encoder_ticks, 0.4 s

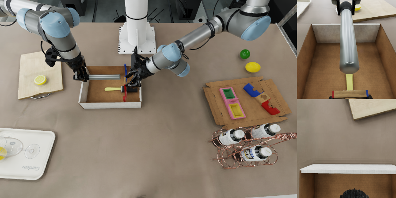R joints 38 -72 117 -97 113 152, 407 -276 147, 0 0 -100, -100 2 0, 35. L joints -29 -132 -75 -153 -118 2, 410 -62 104, -2 -70 -71, -100 2 1, 53. Camera 855 -9 799, -43 7 -90, 6 100 5
2485,1228,3376,941,3336,3773,35,1718,545,1200,303,709,2067,53

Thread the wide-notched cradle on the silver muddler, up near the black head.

2441,1211,3279,1073,3309,3816,0,1728,536,1242,268,719,2067,14
